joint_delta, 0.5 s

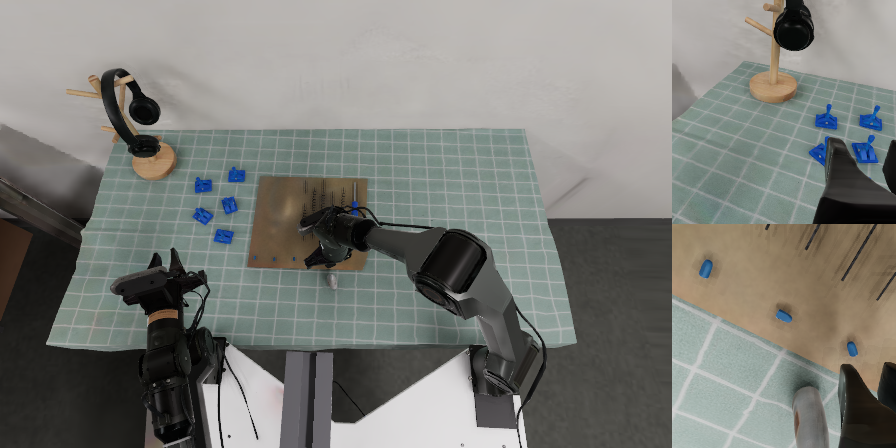R joints 56 121 -78 0 47 26, 227 28 41, 0 1 -100, 49 -87 0, 15. L joints 17 1 -1 1 21 0, 169 355 206, 90 31 -31, 32 -95 -2, 26. Camera -39 16 910, 38 1 -92, 3 -100 0

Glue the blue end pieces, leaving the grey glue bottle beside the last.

R433468523649525489501 L500500500500500500499
